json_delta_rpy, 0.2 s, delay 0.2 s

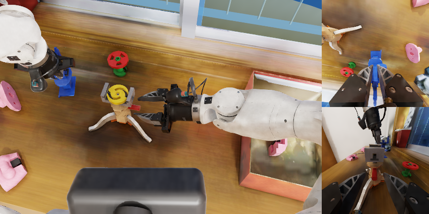R 414 43 105, 16 95 -26, 99 -17 -1, 49. L 488 282 160, 26 3 -96, -8 100 1, 10. Camera 0 -25 854, 49 2 -87, 2 -100 -1

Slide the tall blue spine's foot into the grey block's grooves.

{"left": {"position": {"x": -9.5, "y": -6.1, "z": 3.9}, "rotation": {"roll": -0.1, "pitch": 0.0, "yaw": 2.4}, "grip": 0.00}}
